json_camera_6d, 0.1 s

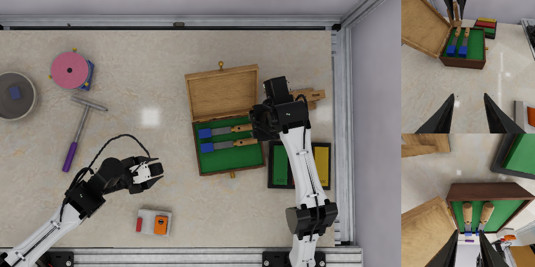R 154 -22 1114, -31 10 95, 15 99 -6, 35. L -127 102 1099, 78 -19 60, 27 96 -4, 49. Camera 1230, 1 -5 -100
{"right": {"position": [0.154, -0.022, 1.114], "rotation": [0.940, -0.121, 0.318, 0.148, 0.987, -0.060], "gripper": 0.035}, "left": {"position": [-0.127, 0.102, 1.099], "rotation": [0.567, -0.197, -0.800, 0.272, 0.961, -0.044], "gripper": 0.049}}

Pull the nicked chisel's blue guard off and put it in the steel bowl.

{"right": {"position": [0.151, -0.023, 1.120], "rotation": [0.940, -0.128, 0.317, 0.151, 0.987, -0.047], "gripper": 0.035}, "left": {"position": [-0.127, 0.102, 1.099], "rotation": [0.567, -0.197, -0.800, 0.271, 0.961, -0.044], "gripper": 0.050}}
